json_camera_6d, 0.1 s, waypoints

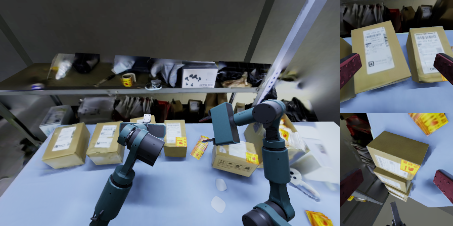R 150 79 619, -55 33 77, 4 93 -37, 86. L -85 64 608, 6 4 100, 100 5 -6, 85. Base. Camera 665, 0 -73 -68
{"right": {"position": [0.150, 0.079, 0.619], "rotation": [0.832, 0.176, 0.526, 0.038, 0.928, -0.370], "gripper": 0.086}, "left": {"position": [-0.085, 0.064, 0.608], "rotation": [0.053, -0.998, 0.040, 0.997, 0.051, -0.062], "gripper": 0.085}, "base": [0.000, 0.000, 0.000]}

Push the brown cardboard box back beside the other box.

{"done": true}
